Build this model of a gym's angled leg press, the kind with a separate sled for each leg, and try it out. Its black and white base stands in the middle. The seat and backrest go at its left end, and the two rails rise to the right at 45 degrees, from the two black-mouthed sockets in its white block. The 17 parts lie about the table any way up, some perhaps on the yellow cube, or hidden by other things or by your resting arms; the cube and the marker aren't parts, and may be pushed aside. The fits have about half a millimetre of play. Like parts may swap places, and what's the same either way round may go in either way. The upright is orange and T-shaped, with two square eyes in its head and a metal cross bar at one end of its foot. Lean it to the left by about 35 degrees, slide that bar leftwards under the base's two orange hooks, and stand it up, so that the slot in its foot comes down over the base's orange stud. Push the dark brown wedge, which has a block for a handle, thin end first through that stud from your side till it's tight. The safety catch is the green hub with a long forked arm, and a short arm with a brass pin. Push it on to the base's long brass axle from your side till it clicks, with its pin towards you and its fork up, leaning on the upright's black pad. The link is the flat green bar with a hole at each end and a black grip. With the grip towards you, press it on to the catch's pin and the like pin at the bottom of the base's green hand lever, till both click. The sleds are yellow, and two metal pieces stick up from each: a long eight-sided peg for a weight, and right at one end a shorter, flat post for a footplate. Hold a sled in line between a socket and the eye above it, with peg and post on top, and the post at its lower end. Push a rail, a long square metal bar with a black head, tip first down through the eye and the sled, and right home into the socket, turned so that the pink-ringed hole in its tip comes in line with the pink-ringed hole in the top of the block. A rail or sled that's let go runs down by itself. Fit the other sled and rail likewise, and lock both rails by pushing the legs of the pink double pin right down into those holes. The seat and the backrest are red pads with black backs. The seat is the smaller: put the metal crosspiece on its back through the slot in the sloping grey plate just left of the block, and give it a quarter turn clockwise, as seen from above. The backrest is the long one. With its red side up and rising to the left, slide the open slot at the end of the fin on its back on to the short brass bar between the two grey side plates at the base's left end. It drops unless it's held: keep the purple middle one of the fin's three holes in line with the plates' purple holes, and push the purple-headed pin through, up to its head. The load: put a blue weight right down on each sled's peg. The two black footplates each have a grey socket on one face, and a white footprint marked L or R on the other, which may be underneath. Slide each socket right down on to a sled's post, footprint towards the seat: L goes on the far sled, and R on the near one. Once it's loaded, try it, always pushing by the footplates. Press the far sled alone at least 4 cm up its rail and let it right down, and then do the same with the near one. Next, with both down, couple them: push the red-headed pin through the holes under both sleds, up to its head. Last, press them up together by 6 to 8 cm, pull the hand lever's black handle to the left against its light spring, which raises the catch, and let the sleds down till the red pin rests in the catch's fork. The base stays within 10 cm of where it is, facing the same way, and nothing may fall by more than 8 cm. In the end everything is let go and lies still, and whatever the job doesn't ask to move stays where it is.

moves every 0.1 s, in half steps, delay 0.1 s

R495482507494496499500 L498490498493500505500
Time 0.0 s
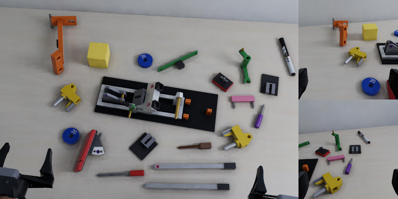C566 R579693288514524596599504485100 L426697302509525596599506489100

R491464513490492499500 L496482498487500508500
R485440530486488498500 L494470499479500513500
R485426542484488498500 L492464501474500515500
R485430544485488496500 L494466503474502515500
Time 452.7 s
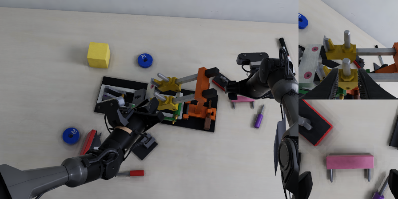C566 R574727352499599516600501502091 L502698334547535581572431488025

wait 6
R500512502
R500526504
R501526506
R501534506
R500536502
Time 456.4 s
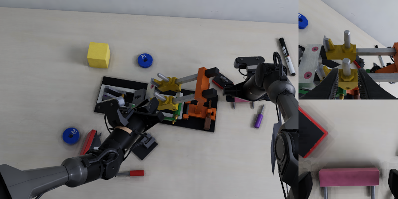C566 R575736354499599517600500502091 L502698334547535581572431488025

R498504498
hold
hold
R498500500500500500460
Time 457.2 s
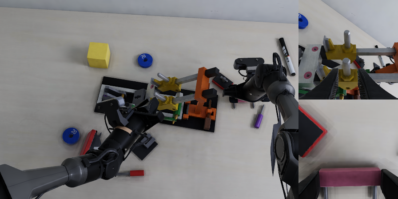C566 R575736354499599517600500502071 L502698334547535581572431488025

R500500500500502500460
hold
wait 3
R500480500 L491498493495504505500
R500458500 L484496488491508509500
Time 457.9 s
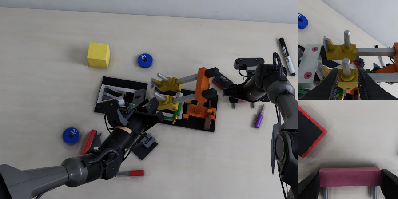C566 R575736354499599517600500502071 L502698334547535581572431488025

R494436485504488500490 L475490473483516512500
R491414471508476499490 L467488460480522515500
R485404455512464499490 L469468457482528514500
R481406444514458500490 L473448461485532512500
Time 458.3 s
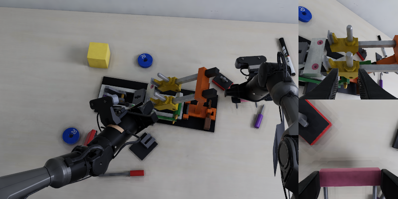C566 R574728351499598518600499508071 L498695330552545573574434488025

R478416436512456501490 L485460476491524507500
R478424434512456499490 L496474486496514502500
R484442452510468499490 L504488496500506500500
R480444450512468499490 L510508479490512503500
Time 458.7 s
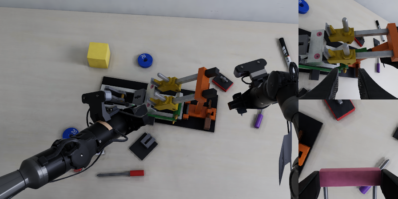C566 R571716341495597524595498531071 L495691326558551564575436483025

R475442445514466500490 L515522458481520506500
R476450454512472501490 L515522458481518506500
R466446452516470502490 L515476472488524499500
R457440445518466502490 L512428486495528495500
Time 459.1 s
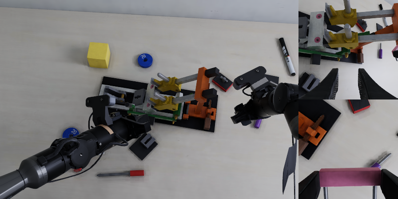C566 R569708333491595529589495545071 L496694320561559554576437483025

R438428437523460505490 L519404488495536493500
R424420440527458509490 L524404481491540493500
R415420446529460511490 L530420482487544495500
R412424450527460511490 L535432488483544496500
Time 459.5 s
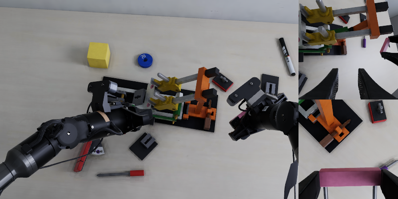C566 R560698324482591538579490561071 L499681319572558539569433473025

R419428459527462511490 L538450500481538496500
R426432468527462511490 L539462505479534496500
R433438478529460509490 L531472508481528496500
R436440485531460506490 L527478509483524496500
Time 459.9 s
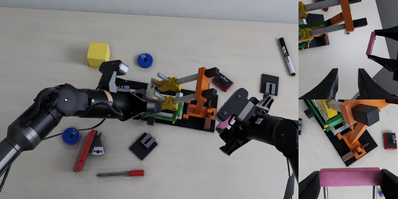C566 R547688318469584545565484574071 L504672320579559519562428467025

R431442496529460507490 L519484506488518497500
R426442503527460507490 L515488504492514497500
R419446512522458512490 L510492501496510498500
R418450520518460514490 L508496499498506498500
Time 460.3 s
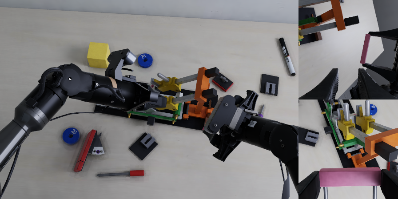C566 R537681317456577547548476584071 L506669321580559508558426466025

R436466518512470513490 L506496499
R441478513505474511490 L506498499
R447482512503478510490 L506498499
R449482512503478510490 L504498500
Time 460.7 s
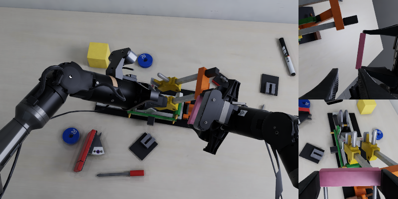C566 R527677320445571543536474590071 L507669321580559507558426466025

R461482507503484508490 L504498500
R466482506503486508490 L506498499
R468482504503488508490 L506498499
R470482506503488508490 L506498499
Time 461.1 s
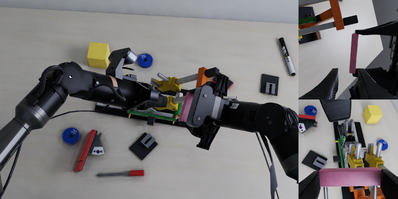C566 R522677321440570539530474592071 L507669321580559507558426466025

R472482503503488508490 L506498499
R476484503503490508490 L506498499
R474484503503490508490 L504498500
R474484503503490506490
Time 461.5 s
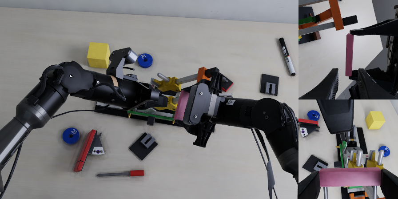C566 R519677322437568537527475593071 L507669321581559507557425466025

R478484503503490506490
R484484500503492506490
R488484497502494504490
R490484497500496504490
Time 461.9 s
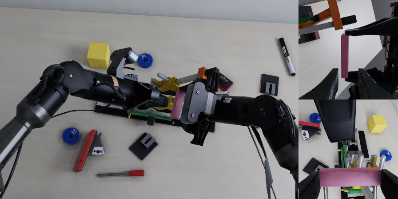C566 R517677323435567535525475594071 L507669321581559506557425466025

R490484499
R492486499
R492486499
R492486499
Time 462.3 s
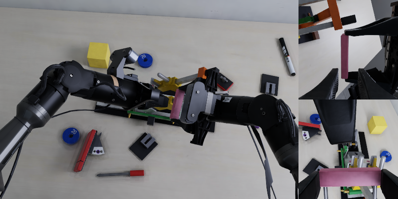C566 R516676323434567535524475594071 L507669321581559506557425466025

R492486499
R492488499
R492488499
R494490499
R494490499
R494490499
R494490499
R494490499
R494490499
R496492498
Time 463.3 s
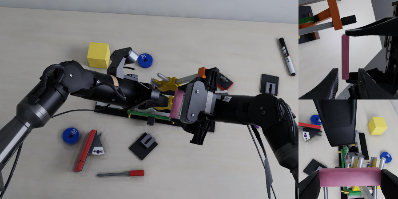C566 R516676323434567535524475594071 L507669321581559506557425466025

R496496498
hold
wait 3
L512512503500500498500
L523522503502500496500
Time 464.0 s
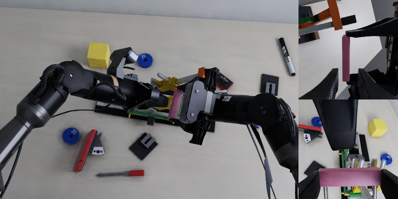C566 R515675322433566534523475594071 L507669321581558506557425466025

L521522506
L523524505
L521522504
L518518502
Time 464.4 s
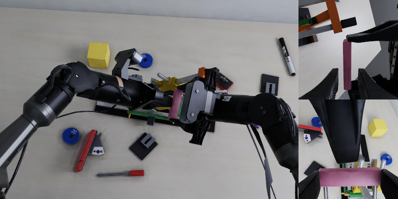C566 R515675322433566534523475594071 L510672322582557506555424465025

L516516502
L514516502
L516516502
L512512501
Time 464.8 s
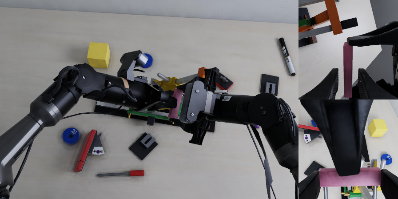C566 R515675322433566534523475594071 L513674322582557506555424465026

L512510501502500500500
L514510500
L512510501
L508508501
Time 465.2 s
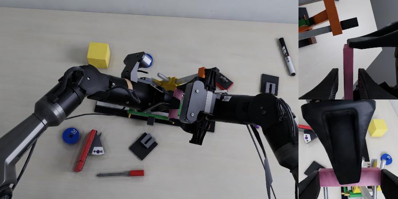C566 R515675322433566534523475594071 L515675322582557506555424465026

L504504502
L504502502
L502504502
L502502502
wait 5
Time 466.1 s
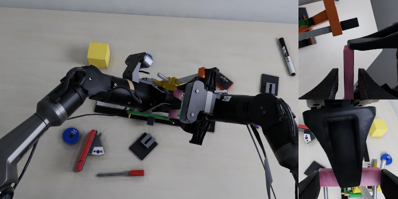C566 R515675322433566534523475594071 L515676322582557506555424465026

hold
hold
hold
L500502498498500500474
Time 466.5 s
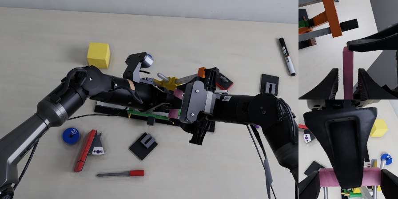C566 R515675322433566534523475594071 L515675323582557507555424464026

L500502498498500500474
L500504500498500500488
L500502498498500500490
L500502498500500500490
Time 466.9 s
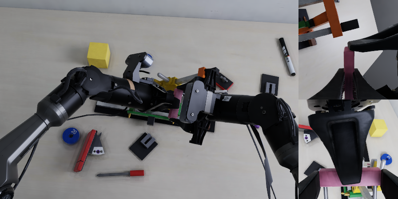C566 R515675322433566534523475594071 L515676323582557507555424465010

L500502498500500500490
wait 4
R500498500502500500514
R500498500502500500514
R500498500500500500511
hold
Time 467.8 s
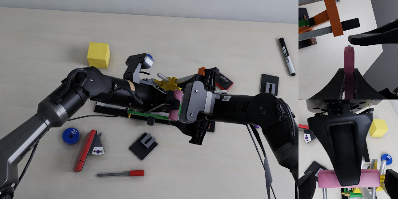C566 R515675322433566534523475594083 L516676322582557507555424465010

L500496502
L500496502
R515488494 L500496502
R527476487 L500496502
R534468480 L500496502
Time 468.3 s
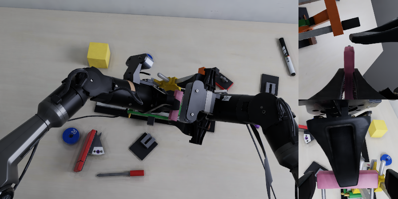C566 R516674322433566534523475594083 L516676322582557506555424465010

R538464477 L500496502
R532470482 L500496502
R526478485 L500496502
R519488492 L484502516498496502490
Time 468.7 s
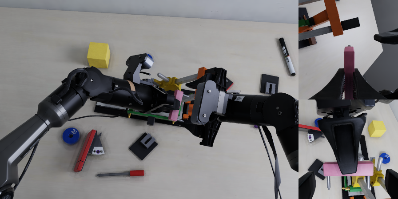C566 R520669320432565533522475594083 L516676322582557507555424465010

R513494494 L467510530499492506490
R509496495 L448518540495488511490
R507496495 L435526548493484513490
R508496497 L439526544491486513490
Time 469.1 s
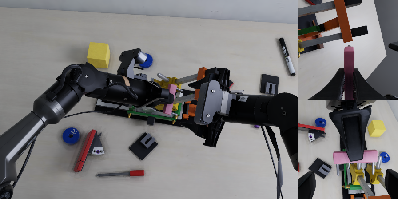C566 R521668319432566533523475594083 L511677328580559511559426467010

R508496497 L436534538489486513490
R508496497 L432540536486484516490
R507498495 L428544537484482516490
R508498497 L434552542482484514490
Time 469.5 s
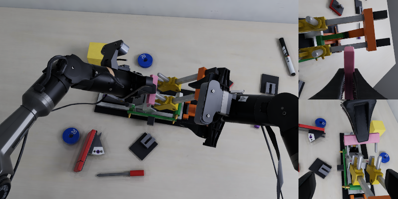C566 R521668319432565533522475594083 L500681335575564516566429476010

R506498497 L441556549483486512490
R506500497 L448556552485488510490
R506500497 L456560554487492506490
R506498497 L464564553486498504490
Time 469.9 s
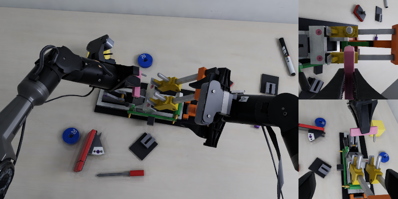C566 R521668319432566534523475594083 L491689344569570517572432487010

R506498497 L471562548488502503490
R504498496 L491566529486510500490
R504500498 L508564513486516498490
R504498498 L516554500487518495490
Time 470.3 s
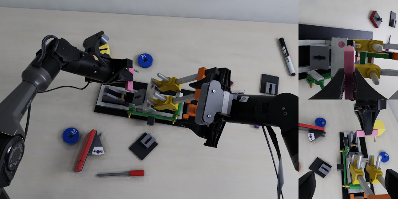C566 R521668319432566533523475594083 L487700352568573513574433491010

R504498498 L517546494489516495490
R504498498 L517536490491514495490
R504498498 L517528490493514495490
R504498498 L515520490493512495490
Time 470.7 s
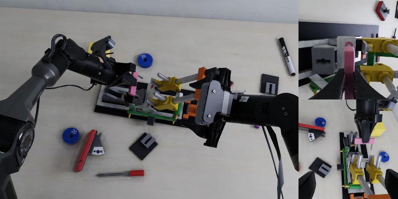C566 R521668319432566534523475594083 L489708352569572504572432489010

R504500498 L513516490495508495490
L513514488496506496490
L515514488496506496490
L513512488496504498490
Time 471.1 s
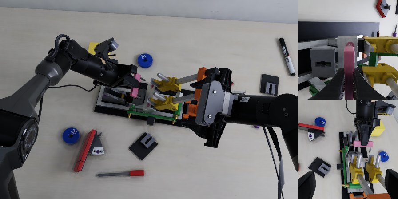C566 R522668319433566534523475594083 L490710352570571501571430487010

L513512490
L513512492
L513512494
L509510495
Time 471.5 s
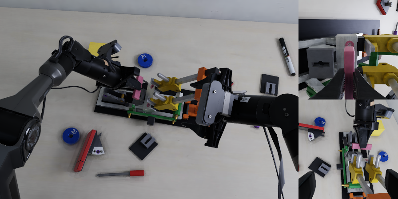C566 R522668319433566534523475594083 L492712351570571500570430487011

L505506495
L504504496
L502504496
L502504496
L502504496
L502504496
L502504496
L502504496
L500504496
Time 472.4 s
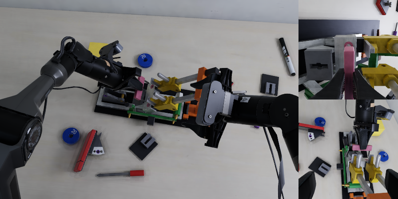C566 R522668319433566534523475594083 L493712351571571499570430487011

L500504496
hold
hold
hold
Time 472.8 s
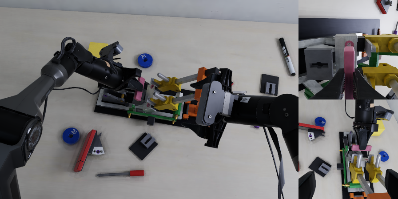C566 R522668319433566534523475594083 L493713350571571499570430488011

hold
L502502500
L506506497
L508508497
L508508497
L506506499
hold
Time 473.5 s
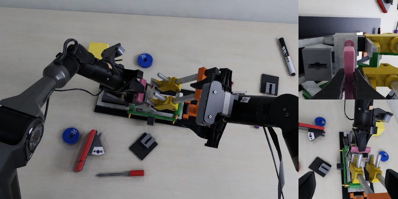C566 R522668319433566534523475594083 L494714350571571499570430488011

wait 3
L500500500
L502502500
L504504500
L506506499
L506506499
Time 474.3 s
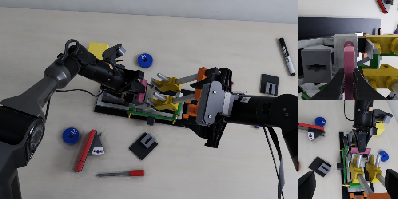C566 R522668319433566534523475594083 L495714350571571499570430488011

L506506499
L504502500
hold
hold
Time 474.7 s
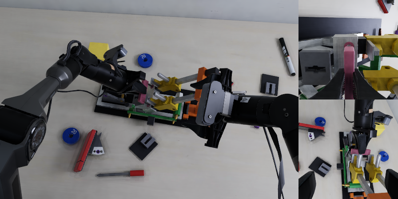C566 R522668319433566534523475594083 L496715350571571499570430488011

hold
L502502500
L504504500
L506506499
L506508499
L506506499
L506506499
L508508497
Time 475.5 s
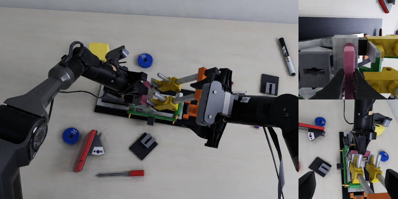C566 R522668319433566534523475594083 L497716349571571499570430488011

L508508497
L510510499
L510510499
L512510499
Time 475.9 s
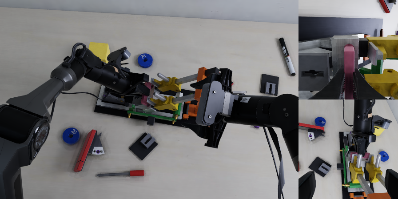C566 R522668319433566534523475594083 L498718349571571499570430488011

L512510499
L510510499
L510510499
L510510499
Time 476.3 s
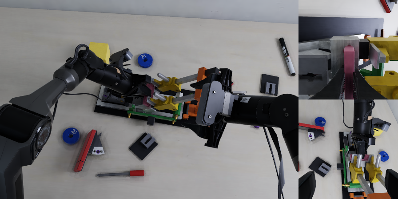C566 R522668319433566534523475594083 L499719349571571499570430487011

L510510497
L510510497
L510510497
L510510497
L510510497
L510510497
L510510497
R508506503500508498500 L502504502
R517514504497514494500 L493498509502498500490
R529524511497526492500 L495498509502498498514
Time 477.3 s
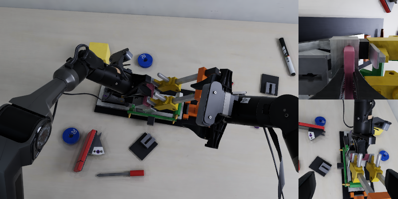C566 R523669319434567534524475594083 L499719349571571499570430487011

R540530515499536490500 L495498509502498500511
R548532516503542488500 L486488504500498500508
R554532518505546487500 L474476501
R559526519509546489460 L468468498
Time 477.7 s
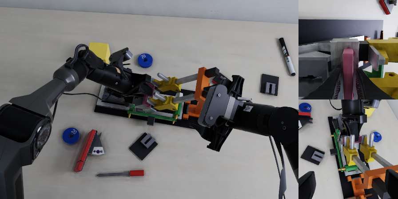C566 R530674320446571545539474588083 L499719350571570500570430487020

R559524519511546493460 L463460494498502500500
R561520523517546494461 L469466492
R564518527519546494480 L475472491
R566518532524544495492 L483480494
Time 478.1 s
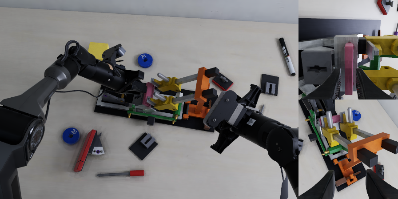C566 R540680322464572560558467574034 L495714350571570500570429488020

R569520538526542495500 L489486495
R567528540526536497500 L491490495
R563534541526532499500 L493490495
R551530536522524499500 L494490497
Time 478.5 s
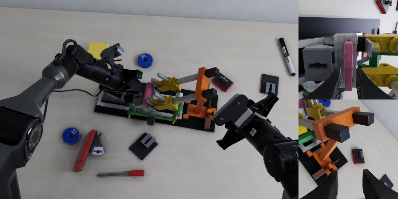C566 R552685326482566573572458555029 L494714350571570500570429488020

R542536529514518500500 L494490497
R535544524508512499500 L491490495
R512510531517504504500 L493490495
R487470542531496510500 L494490497
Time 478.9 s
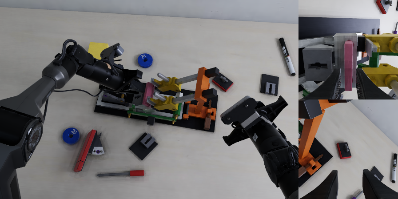C566 R560692330491560579576453544029 L494714350571570500570429488020

R486478536525496511500 L493490495
R499510524513498509500 L493490495
R508554519500498514500 L493490495
R506578519494496519500 L494490497
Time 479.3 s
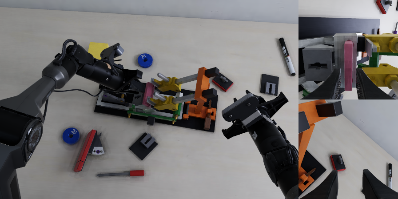C566 R560691334489551585579452539029 L494713350571570500570429488020

R498568518494492521500 L494490497
R488560532495484527500 L494492497
R482556549496480535500 L494494499
R481536541497482529500 L494494499
